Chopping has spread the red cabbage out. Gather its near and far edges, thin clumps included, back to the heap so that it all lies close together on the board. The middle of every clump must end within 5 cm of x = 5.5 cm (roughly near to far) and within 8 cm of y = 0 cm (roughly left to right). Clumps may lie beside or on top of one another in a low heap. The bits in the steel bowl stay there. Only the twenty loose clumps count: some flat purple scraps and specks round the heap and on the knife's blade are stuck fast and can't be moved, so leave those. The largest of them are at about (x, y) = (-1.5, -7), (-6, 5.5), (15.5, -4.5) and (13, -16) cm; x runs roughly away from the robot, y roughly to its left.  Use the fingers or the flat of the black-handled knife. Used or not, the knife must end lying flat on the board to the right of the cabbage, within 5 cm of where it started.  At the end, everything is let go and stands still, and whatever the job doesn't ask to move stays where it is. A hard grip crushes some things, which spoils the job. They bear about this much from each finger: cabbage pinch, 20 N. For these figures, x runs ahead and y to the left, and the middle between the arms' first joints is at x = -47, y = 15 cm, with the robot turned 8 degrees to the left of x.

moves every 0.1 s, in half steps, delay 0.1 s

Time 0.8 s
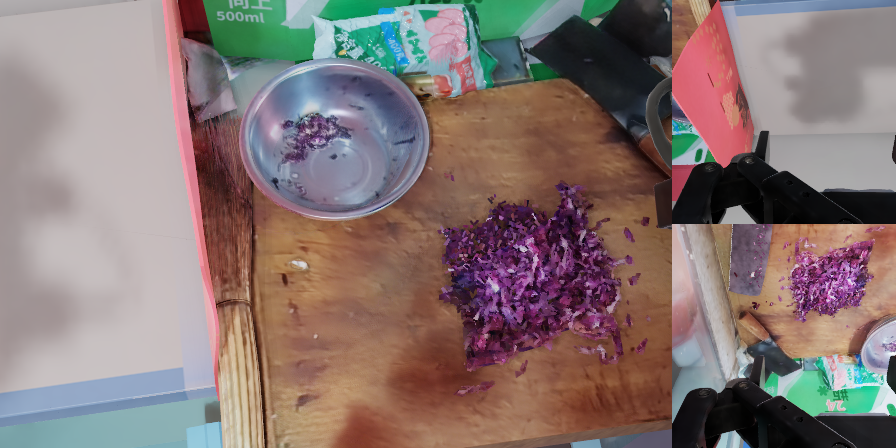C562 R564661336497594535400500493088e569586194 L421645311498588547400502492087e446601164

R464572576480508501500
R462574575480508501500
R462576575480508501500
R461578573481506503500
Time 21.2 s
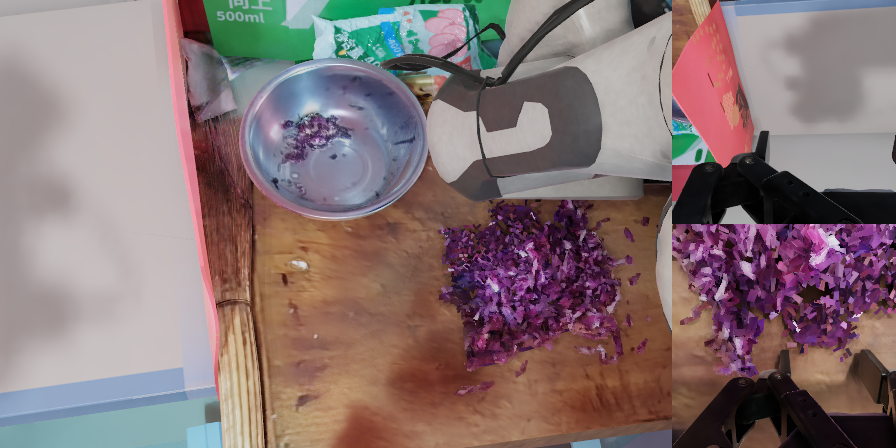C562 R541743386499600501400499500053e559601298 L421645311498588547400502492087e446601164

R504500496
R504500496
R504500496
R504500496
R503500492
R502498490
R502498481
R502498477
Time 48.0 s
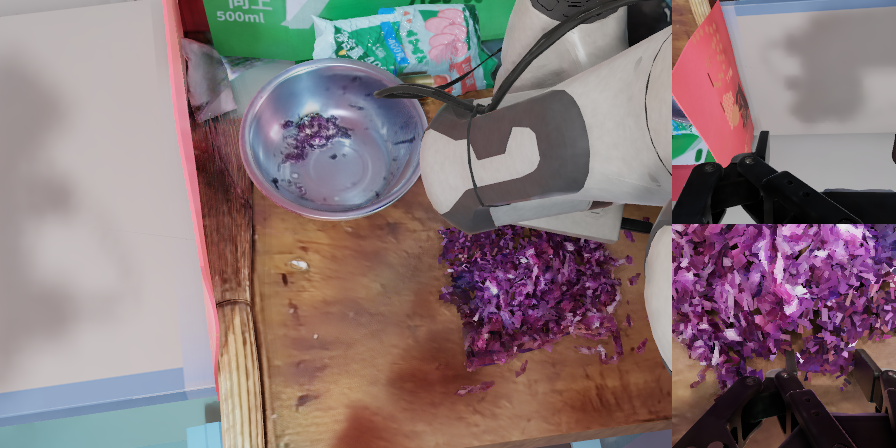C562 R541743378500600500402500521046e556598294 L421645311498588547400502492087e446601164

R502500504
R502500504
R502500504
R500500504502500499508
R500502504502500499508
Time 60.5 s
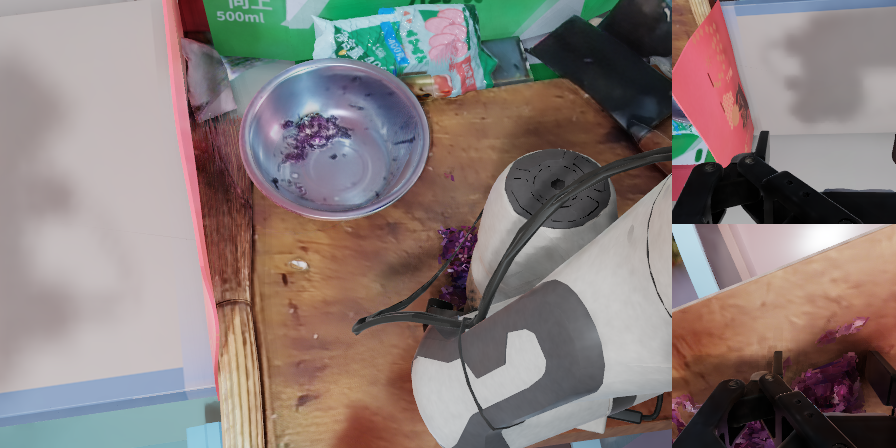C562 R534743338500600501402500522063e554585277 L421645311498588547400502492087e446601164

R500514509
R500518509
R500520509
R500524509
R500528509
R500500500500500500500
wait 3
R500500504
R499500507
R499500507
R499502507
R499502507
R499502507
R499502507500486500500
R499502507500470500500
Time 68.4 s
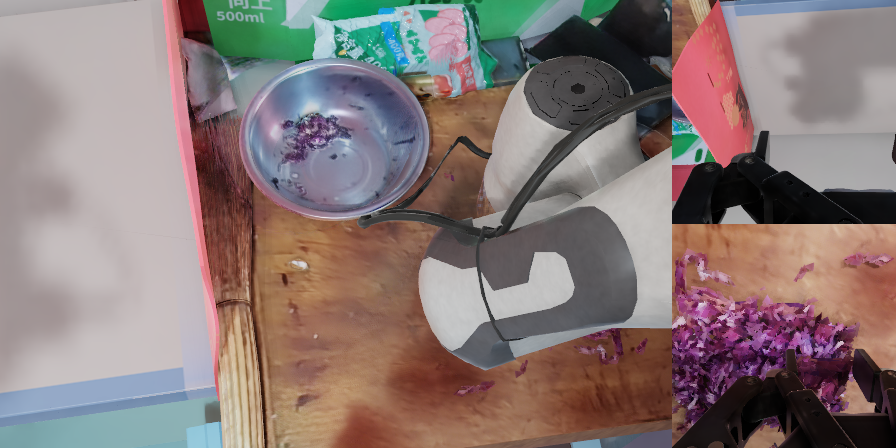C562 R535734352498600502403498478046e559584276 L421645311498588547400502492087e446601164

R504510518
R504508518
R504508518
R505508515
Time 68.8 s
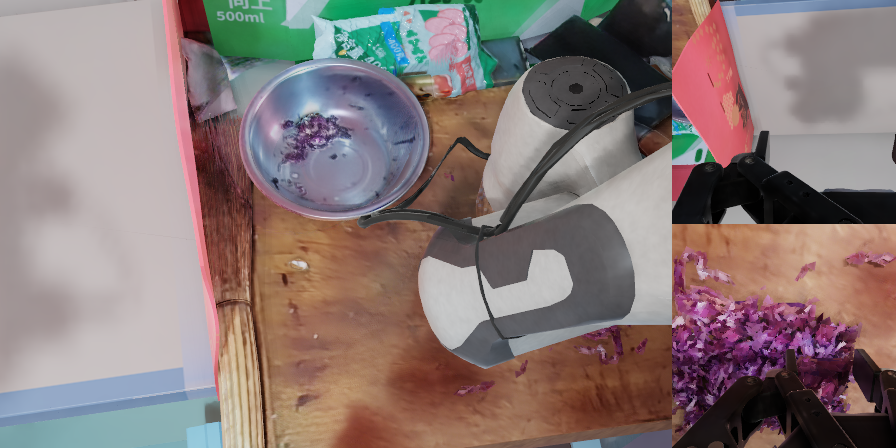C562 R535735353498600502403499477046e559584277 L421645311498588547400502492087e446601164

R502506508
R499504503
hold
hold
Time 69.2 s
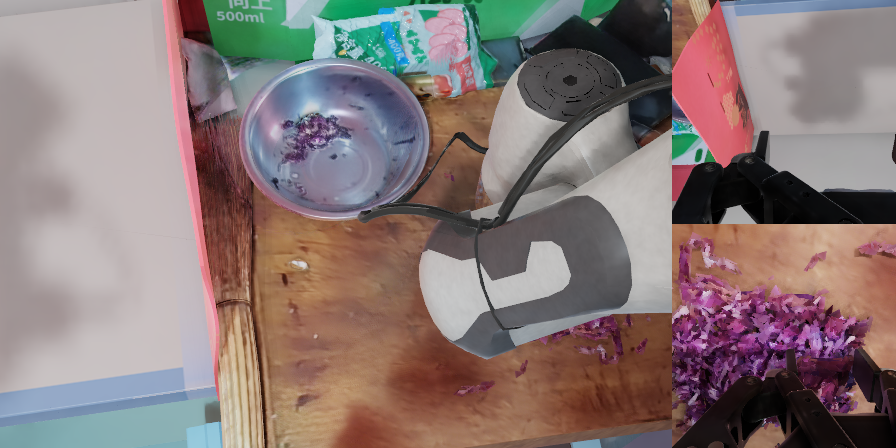C562 R535736354499600501403500476046e558586279 L421645311498588547400502492087e446601164

R501496497
R501496497
R501496497
R501496497
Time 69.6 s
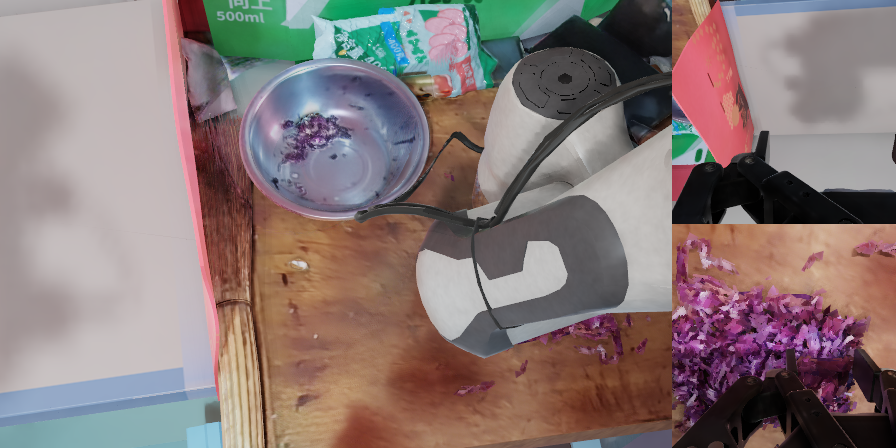C562 R535736354500600501403500477046e558586279 L421645311498588547400502492087e446601164

R501496497
R501496497
R501496497
R501496497
R501496497
R501496497
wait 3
R501502497
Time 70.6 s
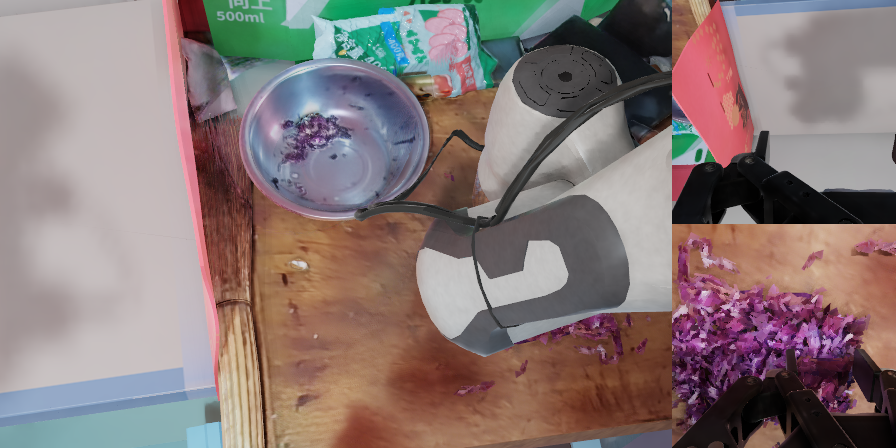C562 R535736354500600501403500477046e558586279 L421645311498588547400502492087e446601164

R501502497
hold
hold
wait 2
R500500500501500502511
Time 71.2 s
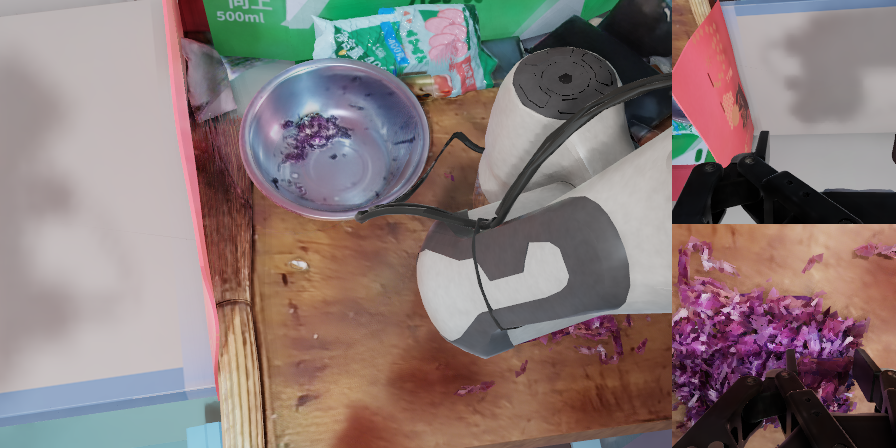C562 R535736354500600501403500477046e558585279 L421645311498588547400502492087e446601164

R500500500501500502511
R500500500501500502510
hold
hold
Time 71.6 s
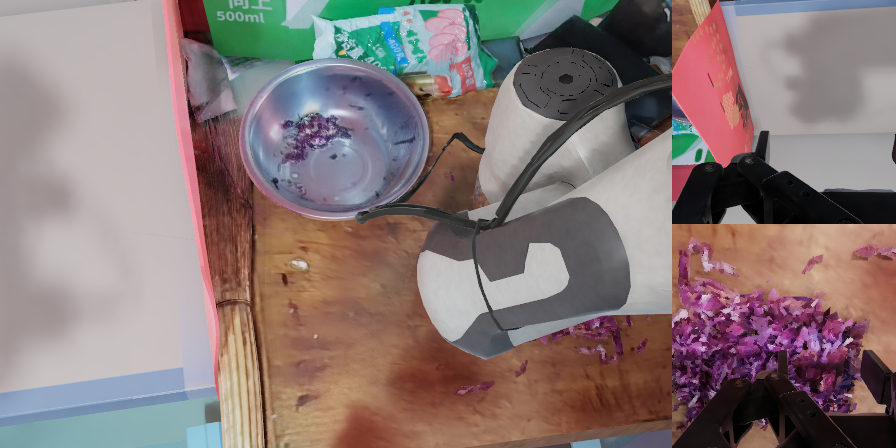C562 R535736354500600501403500477056e558585279 L421645311498588547400502492087e446601164

hold
hold
hold
R496500502
R496500502
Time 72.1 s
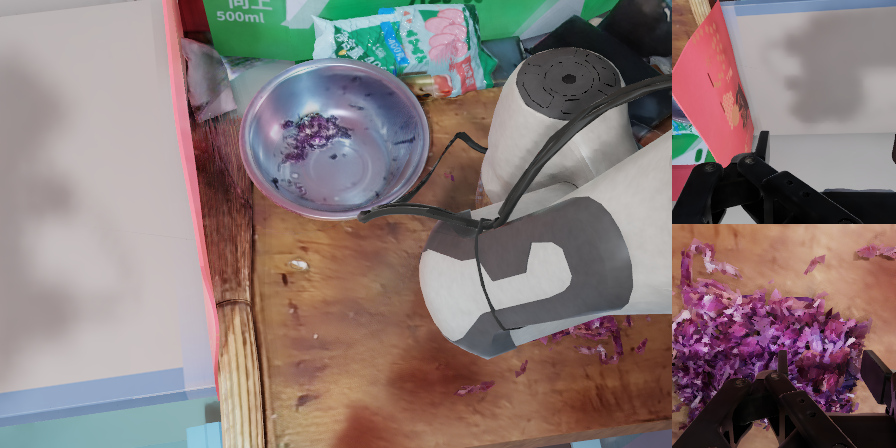C562 R536736354500600501403500477057e558585279 L421645311498588547400502492087e446601164

R504484480500512500500
R512468461500526500500
R521478443500534500500
R527488437500534500500
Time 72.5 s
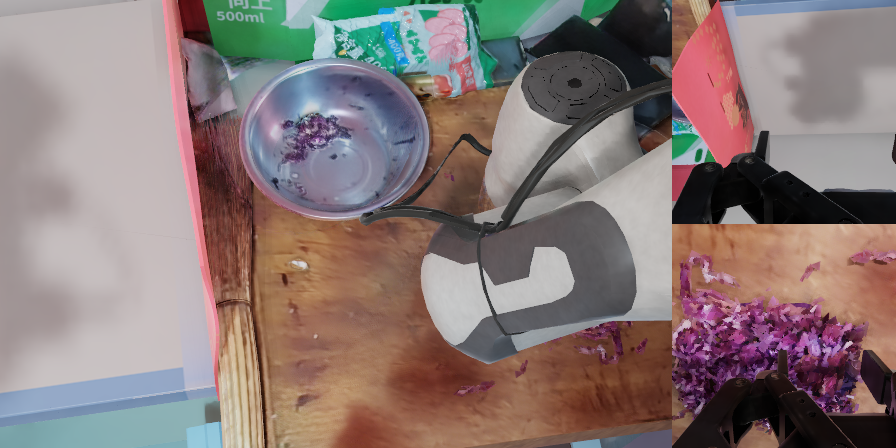C562 R536735352499600501402499482057e559584277 L421645311498588547400502492087e446601164

R528502439500530500500
R527510451500526500500
R519510466500520500500
R514514479502518499500
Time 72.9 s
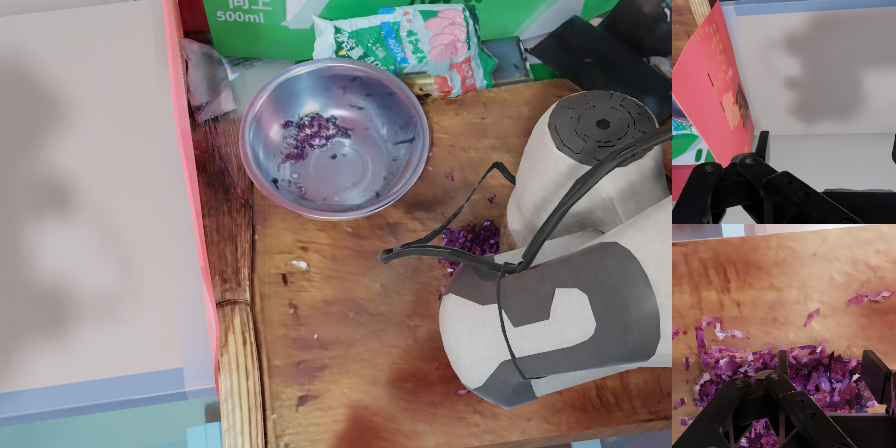C562 R540735343499600500400499495057e560581272 L421645311498588547400502492087e446601164

R510514488502518499500
R507516492502518499500
R505518493499518498500
R504520494499518498500
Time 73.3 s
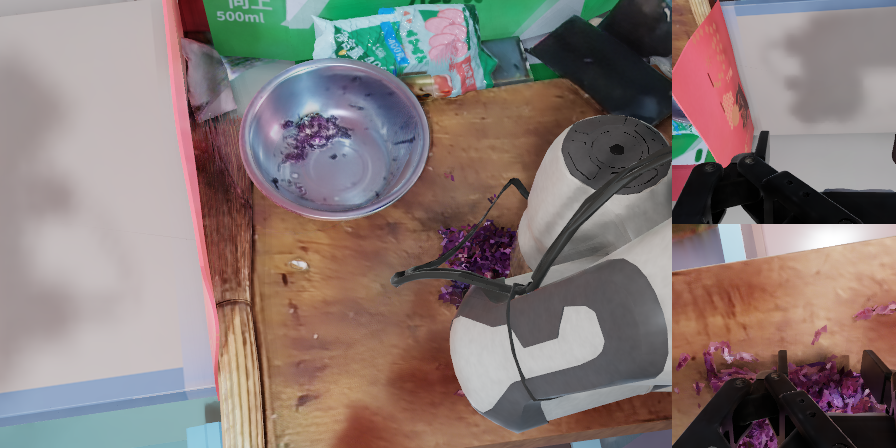C562 R541736340499600501400499502057e560581271 L421645311498588547400502492087e446601164

R503524496499516498500
R501524497499514498500
R500522500499510498500
R499518503499508498500
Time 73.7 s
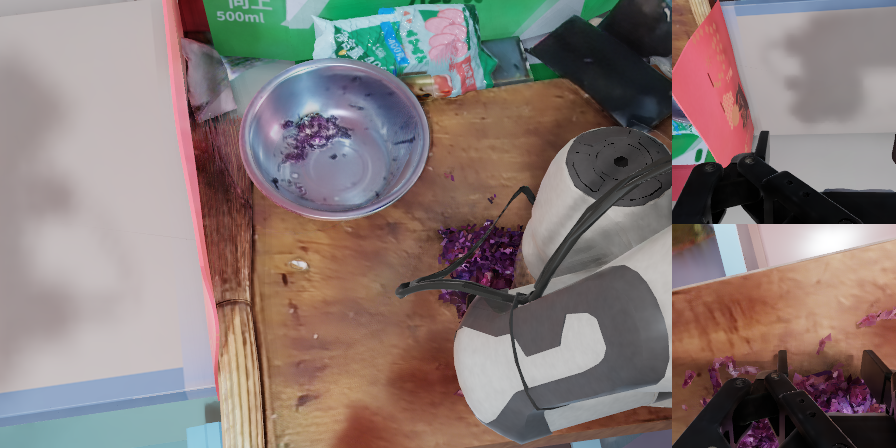C562 R542738339499600501400499508057e560582272 L421645311498588547400502492087e446601164

R498514505501506497500
R498512505
R498512505
R498512505
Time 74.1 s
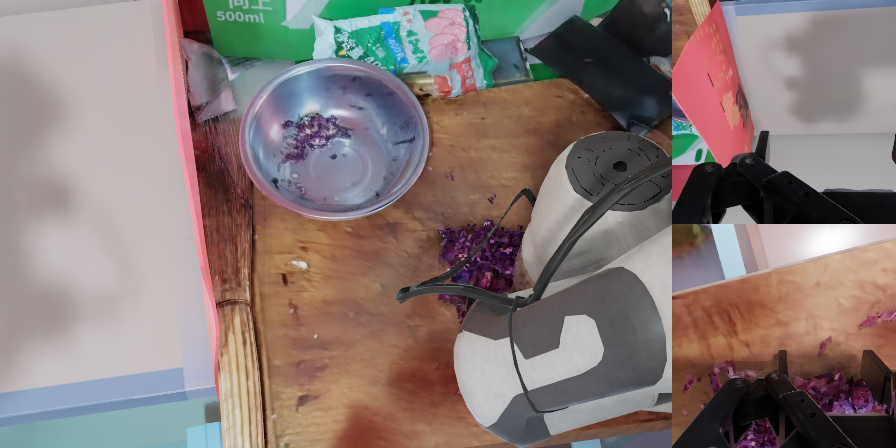C562 R542738339499600501401499510057e559582272 L421645311498588547400502492087e446601164

R500510504
R500508504
R501504506
R499502507
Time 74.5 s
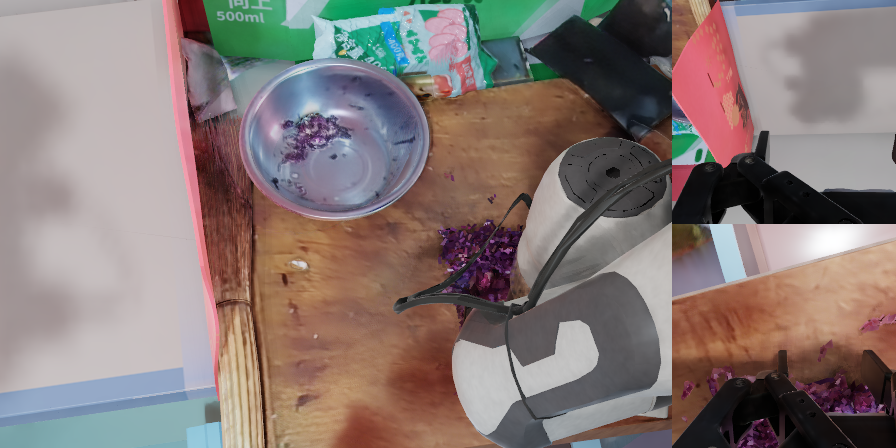C562 R542740338500600501401500511057e559582273 L421645311498588547400502492087e446601164

R499500507
R500500504
hold
hold
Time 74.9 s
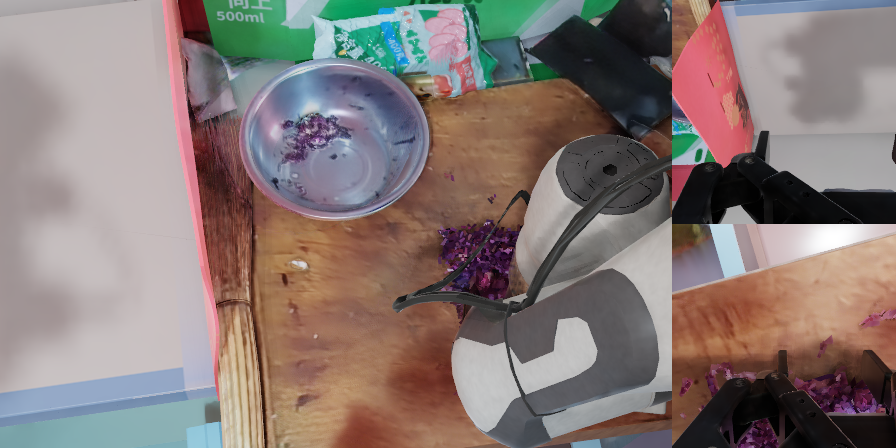C562 R542740339500600502401500511057e558583274 L421645311498588547400502492087e446601164

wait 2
R501502497
R501506497
R501508497
R500512500
R500512500
R499512503
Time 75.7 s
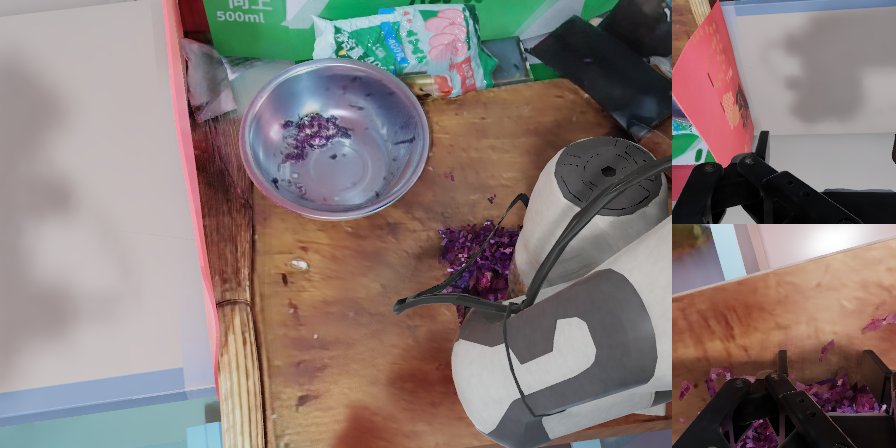C562 R542741339500600501401500511057e558583275 L421645311498588547400502492087e446601164

R499512503
R497512504
R497510504
R497506504
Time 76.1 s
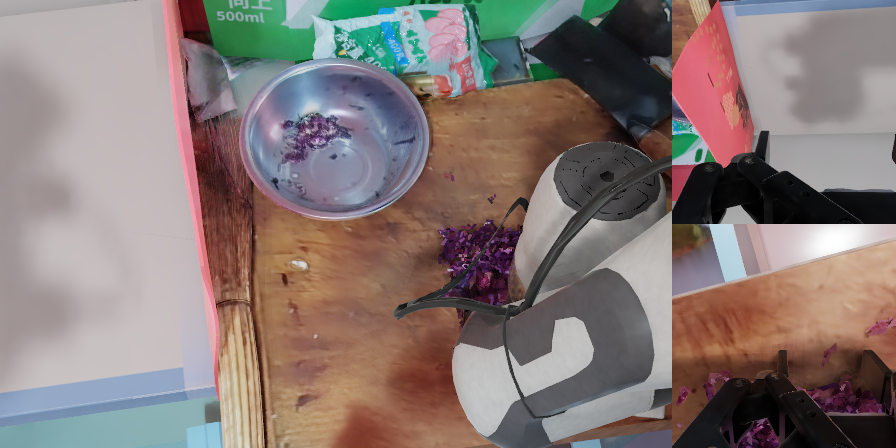C562 R542743339500600501401500511057e558584276 L421645311498588547400502492087e446601164

R497504504
R499502503
R499500503
hold
R498502505
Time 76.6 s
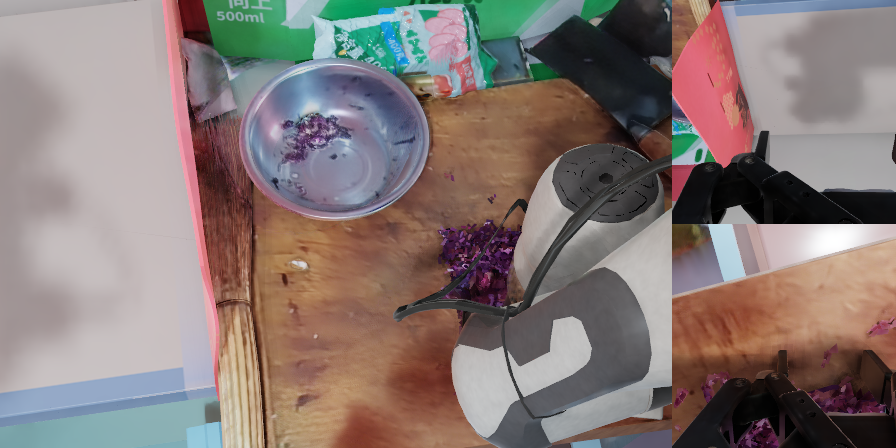C562 R542743339500600501401500511057e558584277 L421645311498588547400502492087e446601164

R499506507
R502506513
R503506519
R503504523
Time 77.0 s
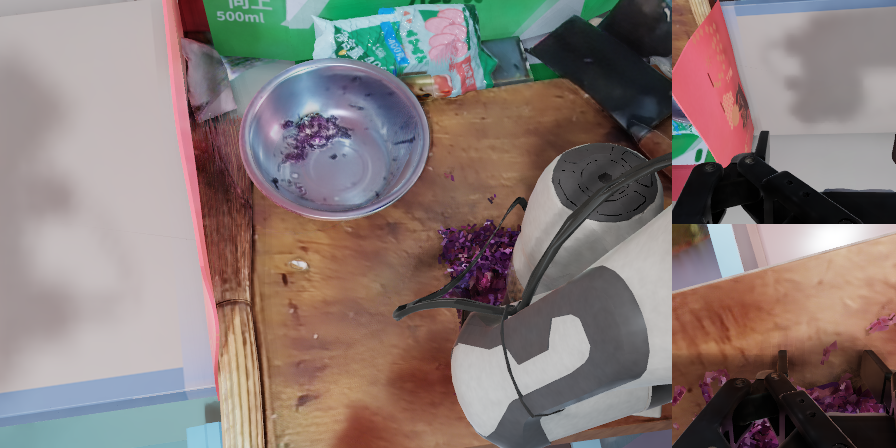C562 R542743340500600501401500511057e558585278 L421645311498588547400502492087e446601164

R503504523
R500500500
R500500500
R502500495
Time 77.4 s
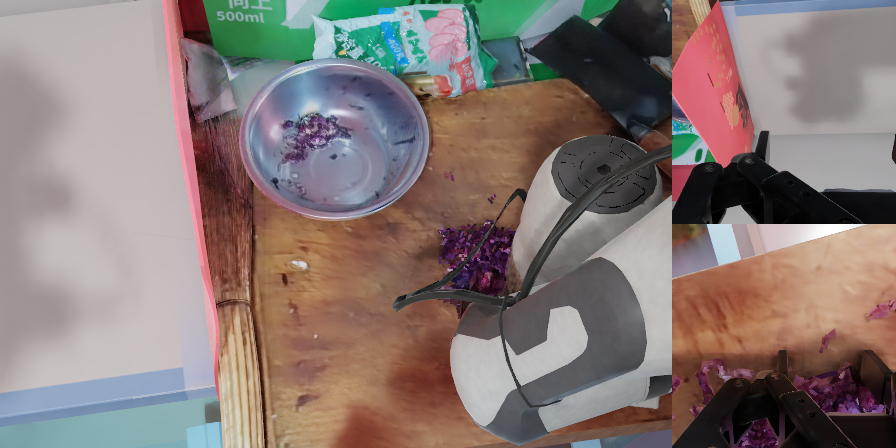C562 R542743342500600502401500512057e558585278 L421645311498588547400502492087e446601164

R502500495
R502500495
R501500493497498499500
R503502492496494500500
R504502500496494500500
R505502506496494500500
R505502506496496500500
R505502511494496501500
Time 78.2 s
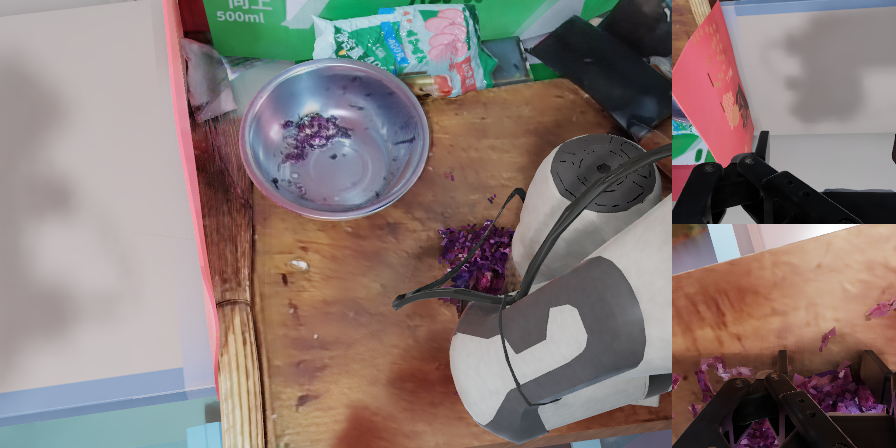C562 R542743343500600502401500511057e558585279 L421645311498588547400502492087e446601164

R508502512493496499500
R507502510493496499500
R506498508494496501500
R506496504496496500500
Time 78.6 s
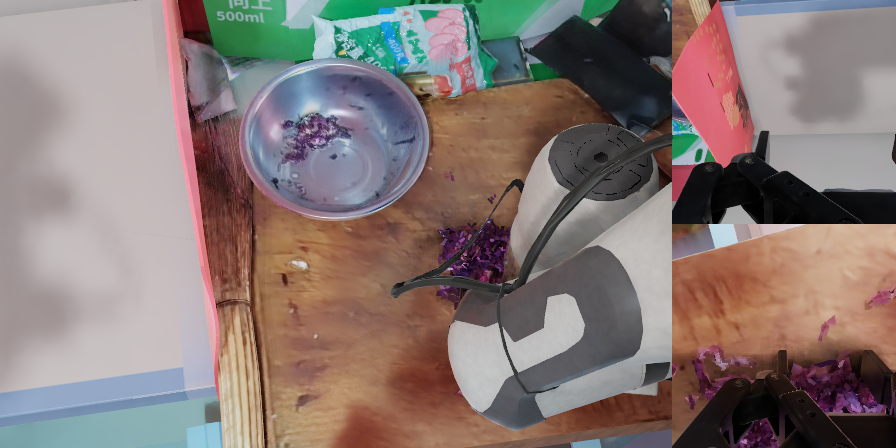C562 R542743345500600502401500510057e558586279 L421645311498588547400502492087e446601164

R507494501496498500500
R506496499494498501500
R505496497494498501500
R505496497494498501500
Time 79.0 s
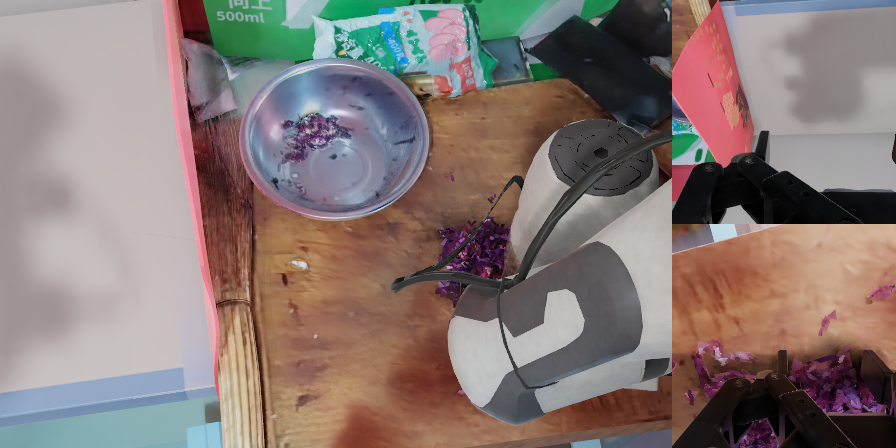C562 R542743345500600502401500510057e558586280 L421645311498588547400502492087e446601164

R505496497494498501500
R503496496
R500496496
R496498496
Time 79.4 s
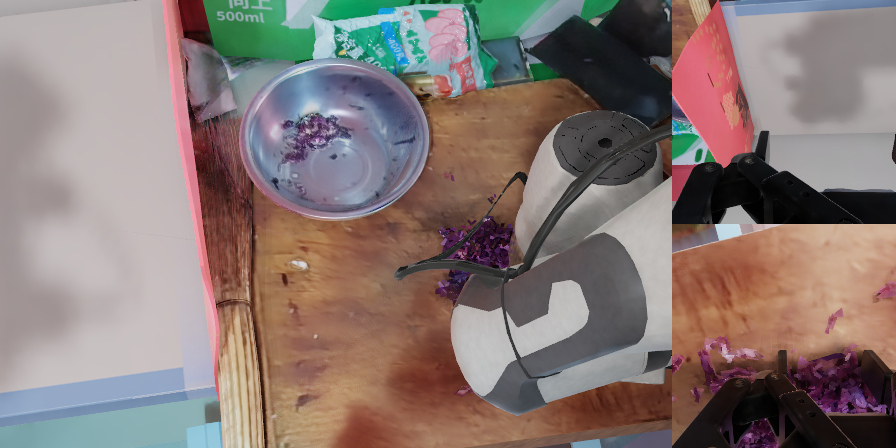C562 R543743345501600500400501509057e558586280 L421645311498588547400502492087e446601164

R496498496
R496498497
hold
hold
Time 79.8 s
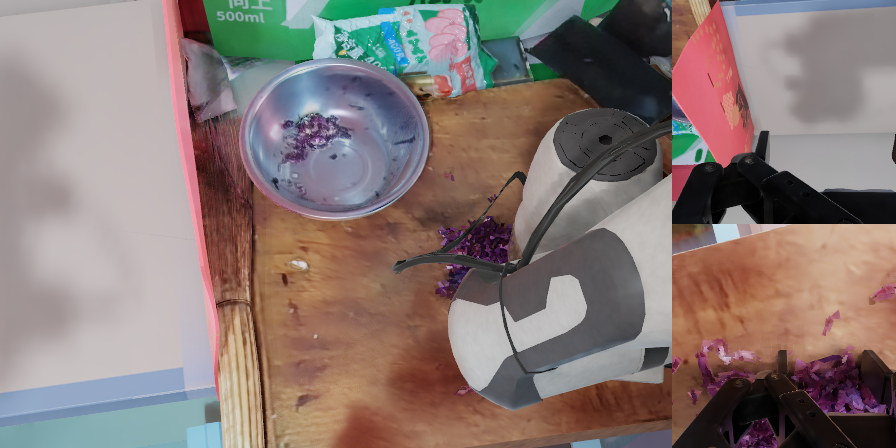C562 R542743345500600499400500509057e559586280 L421645311498588547400502492087e446601164

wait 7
R503502501
R502506504
R502502504
R502496504
R502496504
R502496504
R504498503
hold
hold
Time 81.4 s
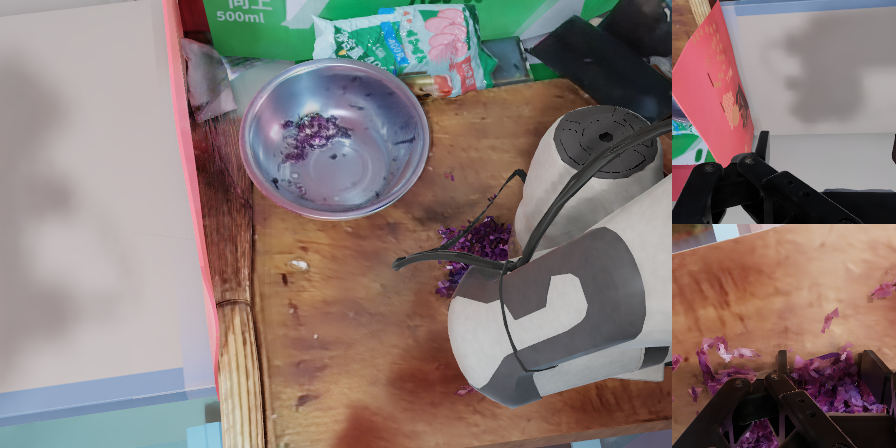C562 R543742345500600499400500509057e559586279 L421645311498588547400502492087e446601164

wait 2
R501500502502500499486
R500500500502500499486
R500500500502500499488
hold
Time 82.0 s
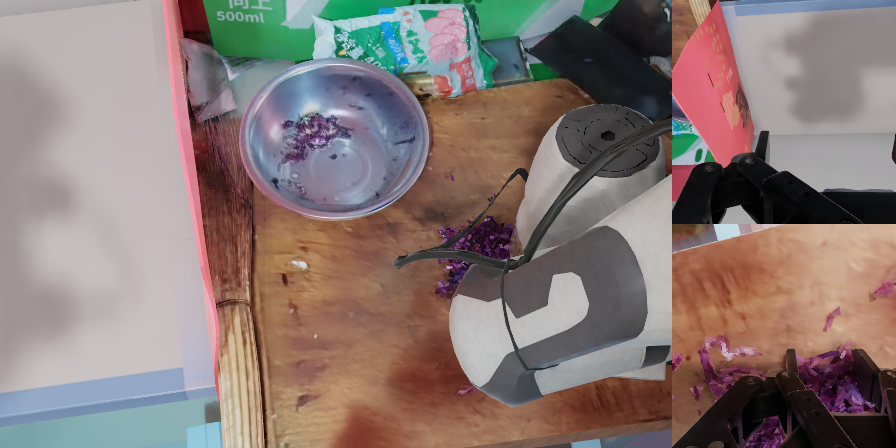C562 R543742346500600499400500509044e559586279 L421645311498588547400502492087e446601164

hold
hold
hold
hold
hold
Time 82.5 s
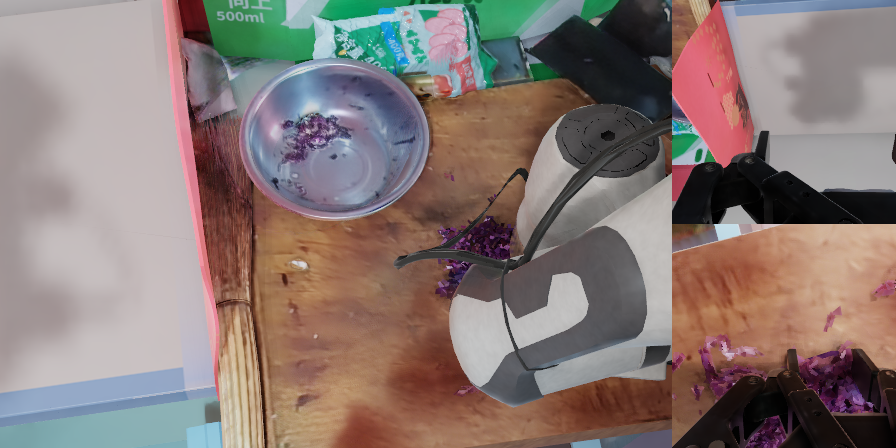C562 R543742346500600499400500509043e559586279 L421645311498588547400502492087e446601164

hold
hold
hold
hold
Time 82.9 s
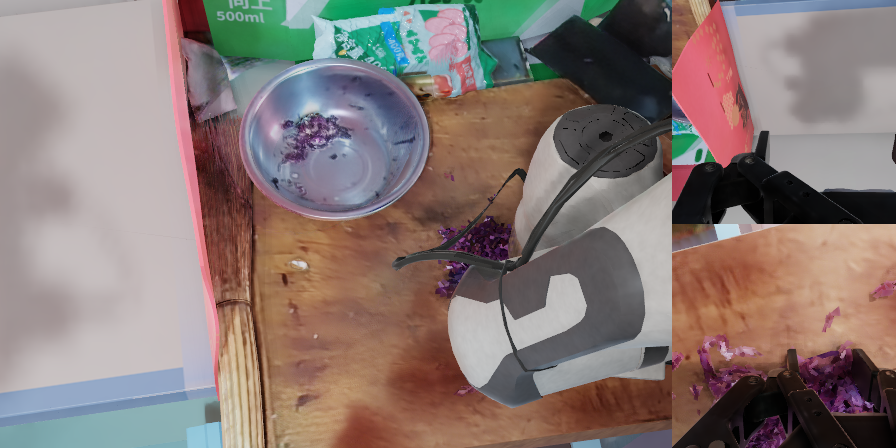C562 R543742346500600500400500509043e558586279 L421645311498588547400502492087e446601164

hold
hold
hold
hold
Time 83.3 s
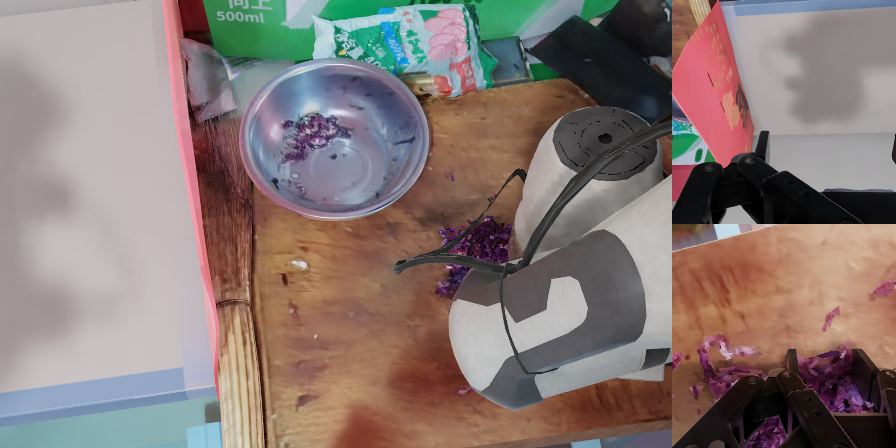C562 R543742346500600500400500509043e558586279 L421645311498588547400502492087e446601164

hold
R501492493
R499484485
R500464487
R499446489
R508432507
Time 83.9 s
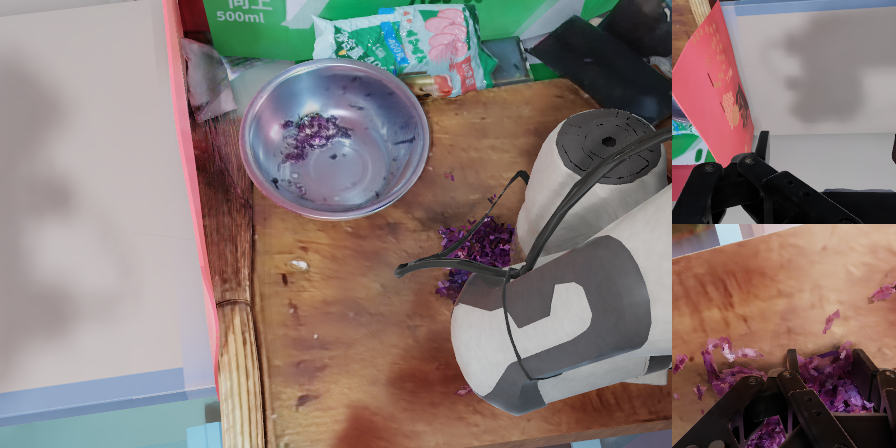C562 R543741345500600501400500509043e559584277 L421645311498588547400502492087e446601164

R519426520
R537442533
R549464540494498501500
R555484542492498502500
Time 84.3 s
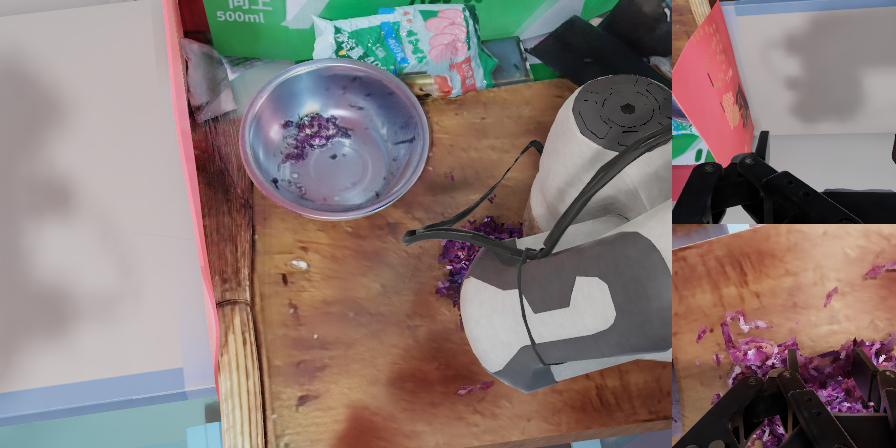C562 R546731348501600503401501510043e560581271 L421645311498588547400502492087e446601164

R547498539492498502500
R530504530493498504500
R517516525493498504500
R510524520491498504500
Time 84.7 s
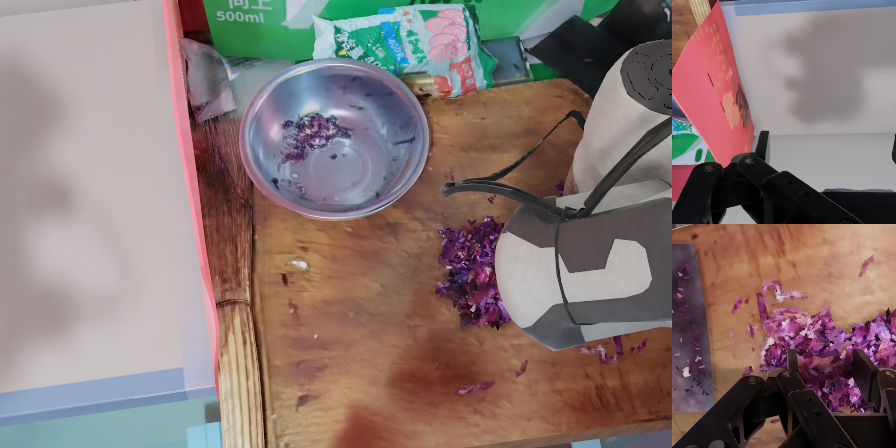C562 R553729353502600503401501510043e562581271 L421645311498588547400502492087e446601164

R507528519491498504500
R507530519493498504500
R504530518493498504500
R501530515495498503500
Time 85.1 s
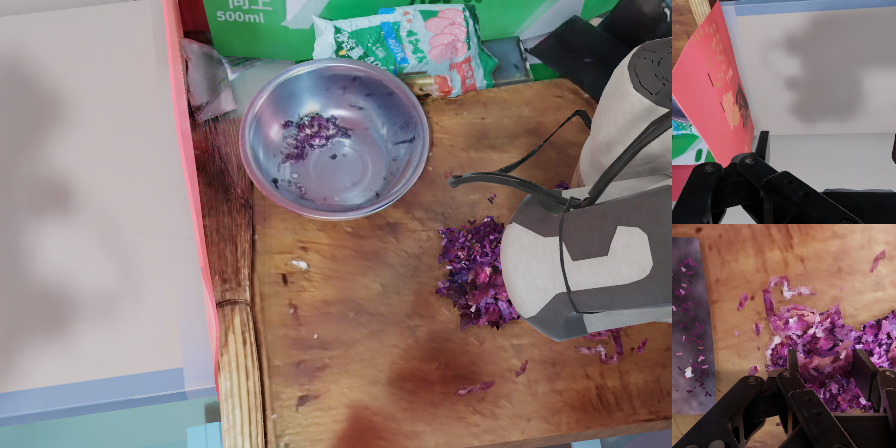C562 R555731354502600502401501510043e563582273 L421645311498588547400502492087e446601164

R498530514496498504500
R498526514496498504500
R499522516
R497516517
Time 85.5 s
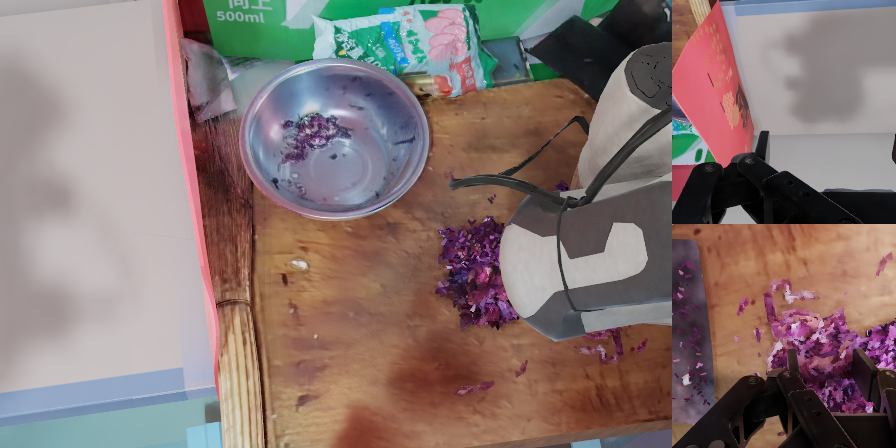C562 R555734353502600500401502510043e563583275 L421645311498588547400502492087e446601164

R497512517
R497512517
R497512517
R498512514
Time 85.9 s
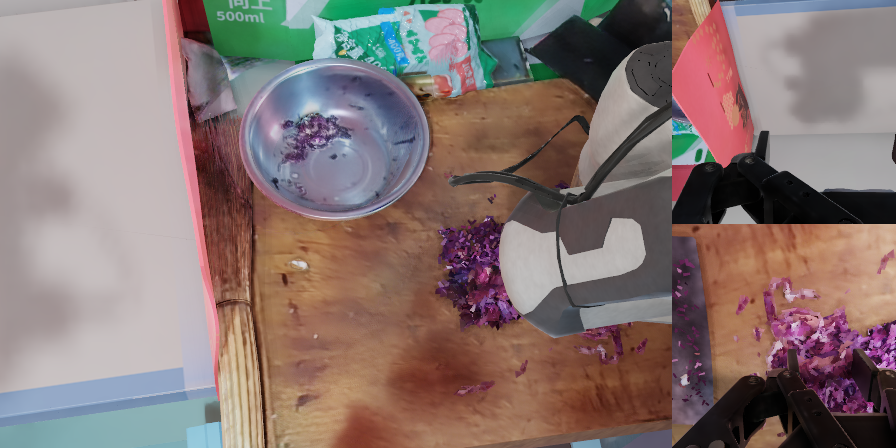C562 R555734354501600500401501510043e563584276 L421645311498588547400502492087e446601164

R496510511
R496506504
R494500501
R495496498
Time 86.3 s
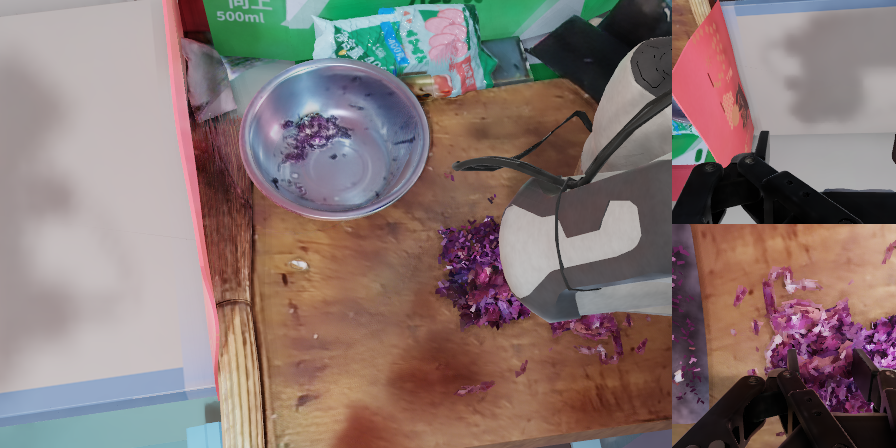C562 R555736356500600500400500509043e563585279 L421645311498588547400502492087e446601164

R498494496
R500496496
R502496495
R502496495
R502496495
R500496496
R500496496
R500496496
R500496496
R500496496
R501496493
R501498493
